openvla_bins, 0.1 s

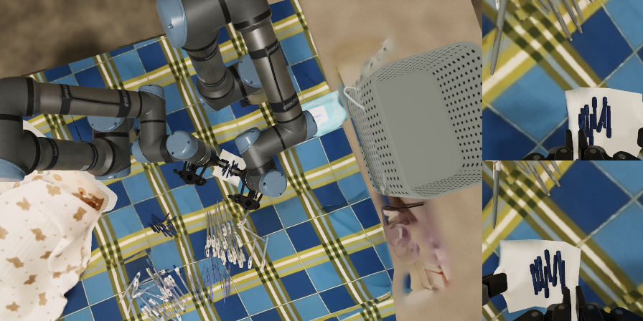R -80 6 1386, 27 16 95, -88 -35 31, 9. L 3 47 1385, -28 -5 96, -90 -34 -28, 8. Camera 1493, 0 -5 -100

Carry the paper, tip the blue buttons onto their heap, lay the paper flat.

124 131 128 128 128 126 0 125 131 128 128 128 126 0
